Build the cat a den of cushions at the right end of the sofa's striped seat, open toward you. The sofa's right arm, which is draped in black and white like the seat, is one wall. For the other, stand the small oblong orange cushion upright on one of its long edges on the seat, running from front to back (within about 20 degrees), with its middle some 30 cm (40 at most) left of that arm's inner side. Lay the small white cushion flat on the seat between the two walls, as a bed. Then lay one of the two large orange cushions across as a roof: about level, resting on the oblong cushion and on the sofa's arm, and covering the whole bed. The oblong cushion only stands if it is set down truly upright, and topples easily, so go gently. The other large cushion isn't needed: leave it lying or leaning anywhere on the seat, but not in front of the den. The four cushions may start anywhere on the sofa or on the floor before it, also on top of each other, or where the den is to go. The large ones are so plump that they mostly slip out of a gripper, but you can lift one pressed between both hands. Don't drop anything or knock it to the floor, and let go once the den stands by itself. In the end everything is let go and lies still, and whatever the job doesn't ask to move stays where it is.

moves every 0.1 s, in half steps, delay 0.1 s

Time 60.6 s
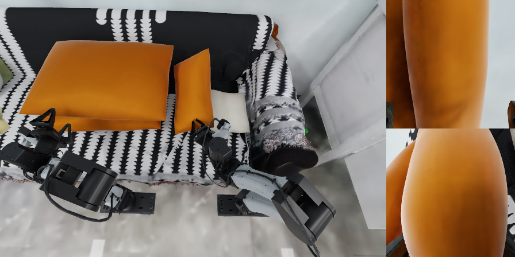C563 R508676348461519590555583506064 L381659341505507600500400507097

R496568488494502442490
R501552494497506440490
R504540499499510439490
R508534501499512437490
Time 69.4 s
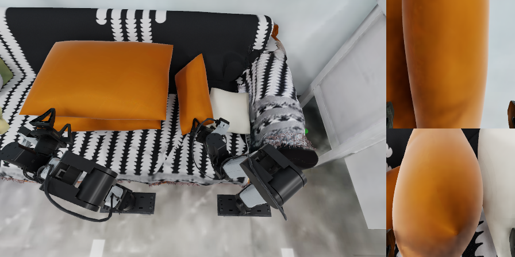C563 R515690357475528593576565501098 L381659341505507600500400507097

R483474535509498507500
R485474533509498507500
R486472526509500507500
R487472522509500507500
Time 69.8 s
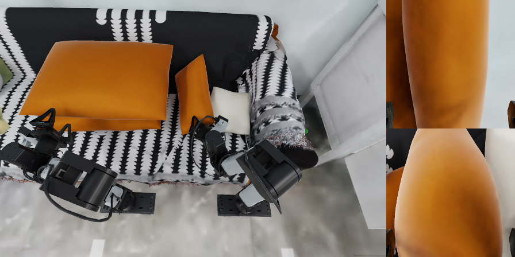C563 R515690359475528593576565501098 L381659341505507600500400507097

R488474518509500507500
R488472518509500507500
R488474518507500507500
R488474518507500507500
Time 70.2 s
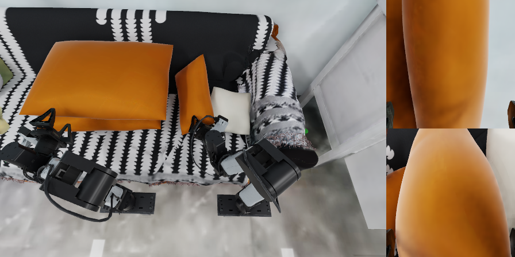C563 R514690360474527593575566502098 L381659341505507600500400507097

R490478516507500505500
R495486509
R499494504
hold
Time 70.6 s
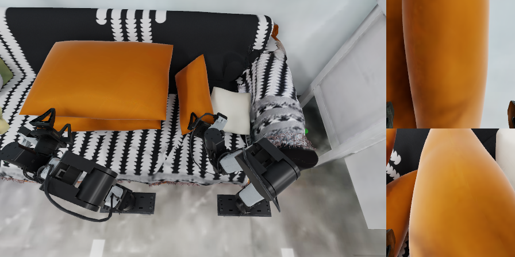C563 R513687362474524594574567503098 L381659341505507600500400507097

hold
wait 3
R500500500500500500460
R500500500500500500460
R500500498500500500460
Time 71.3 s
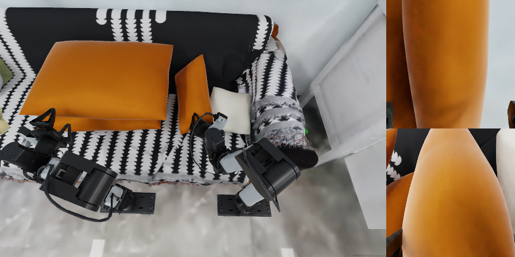C563 R513687362474524594574567504072 L381659341505507600500400507097

R500500500500500500460
R500500500500500500460
R500500500500500500460
R500486500
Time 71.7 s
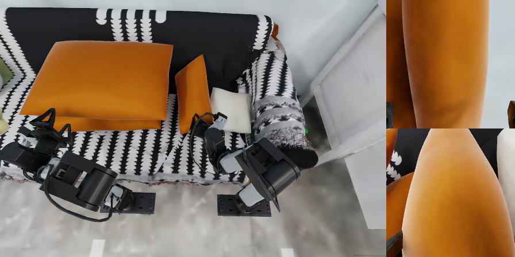C563 R513687362474524594574567504072 L381659341505507600500400507097

R500472500
R500474500
R502476498
R500482500
R500484500
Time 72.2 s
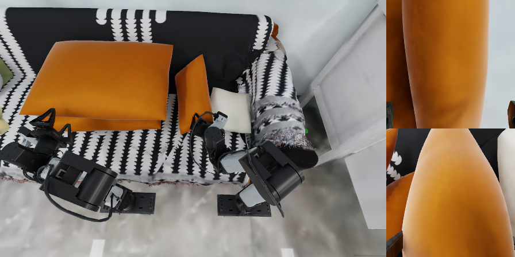C563 R513686362474525593574567503072 L381659341505507600500400507097

R500484500
R500484500
R500486500
R500486502
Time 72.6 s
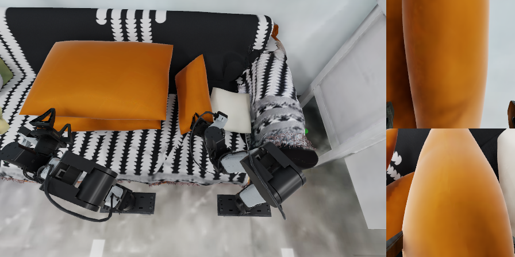C563 R513685361474525593574567503072 L381659341505507600500400507097

R498488502
R498490502
R498490502
R498490502
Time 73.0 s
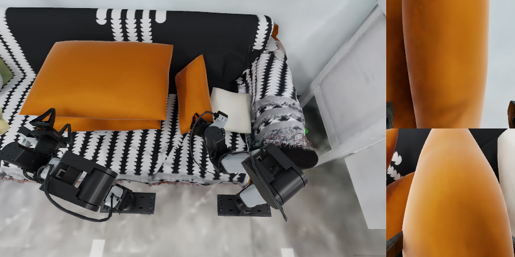C563 R513685362474525593574567503071 L381659341505507600500400507097

R498492502
R498492502
R498492502
R500492502
R498494502
R500494500
R500494500
R500494500
R500494500
R500494500
R500496500
R500496500
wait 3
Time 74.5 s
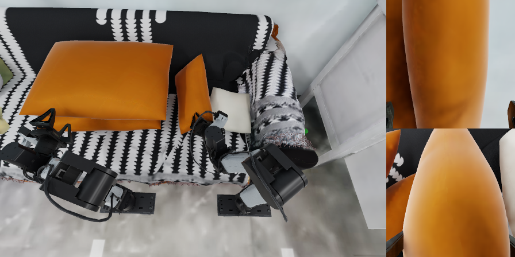C563 R513684362474524593574567503071 L381659341505507600500400507097

hold
hold
hold
R500496470506506497490
R498490442513510494490
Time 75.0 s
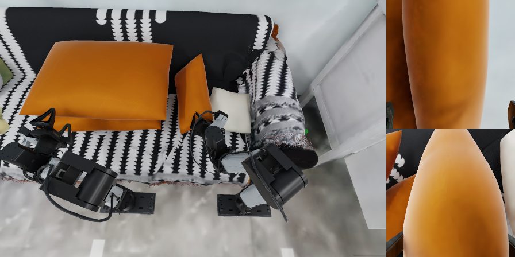C563 R513683362474523594574567504070 L381659341505507600500400507097

R503492435513512494490
R504504447511514478460
R509508466511518464460
R507514479509518450460
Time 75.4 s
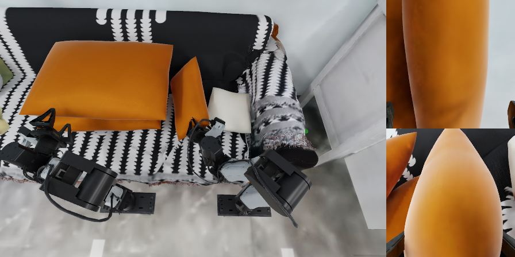C563 R509680353477517596577563508068 L381659341505507600500400507097

R502522488505514441490
R499522496503514435490
R492522503500512433490
R486522502498510430490
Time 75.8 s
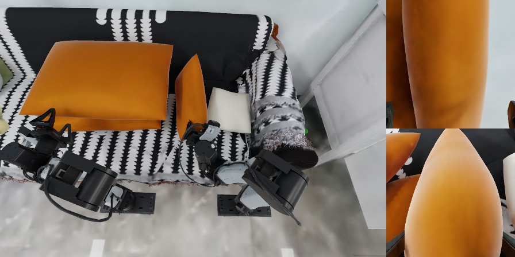C563 R507678351484514598589544508068 L381659341505507600500400507097

R488530500494510430490
R496540499491508439490
R498546498489508441490
R497548496490508443490
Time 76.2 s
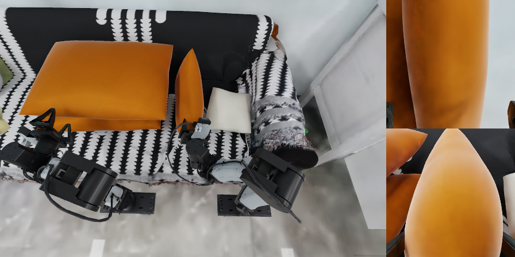C563 R504675352489514598596525508068 L381659341505507600500400507097

R495544497488508445490
R493542495490506447490
R495542497490508447490
R501546496489506453490
